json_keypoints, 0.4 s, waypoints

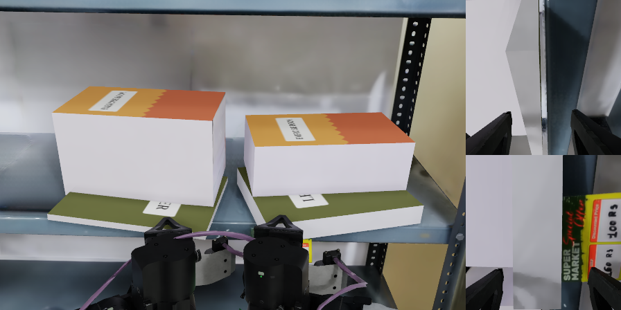R 236 -48 389, 99 -16 -1, -1 -3 -100, 62. L 251 130 381, 98 19 -1, -1 0 -100, 43. Camera -355 19 802, 91 2 -42, 2 -100 1
{"right": {"points": [117.4, -28.8, 390.0, 236.4, -46.4, 430.0, 235.3, -49.0, 348.0]}, "left": {"points": [132.8, 107.2, 381.5, 250.4, 130.1, 349.1, 250.9, 129.9, 412.0]}}

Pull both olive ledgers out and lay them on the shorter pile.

{"right": {"points": [110.9, -32.5, 392.3, 229.8, -51.4, 433.6, 228.8, -53.4, 349.3]}, "left": {"points": [131.7, 107.2, 382.3, 249.2, 130.4, 348.7, 249.7, 130.2, 414.0]}}
